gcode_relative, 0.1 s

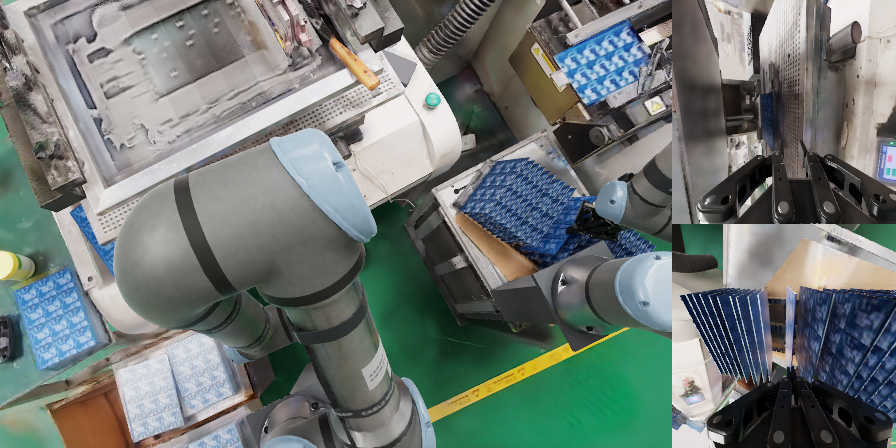R 110 -466 -221, 7 48 -87, -85 -43 -31, 2. L 482 173 50, 88 5 -47, -47 -2 -88, 27. Camera 183 153 858, 17 -8 -98, -42 -91 0

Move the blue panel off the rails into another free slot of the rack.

T1 G91 G1 X0.8 Y0.3 Z-2.1 A0.0 B0.0 C0.0 S0.0
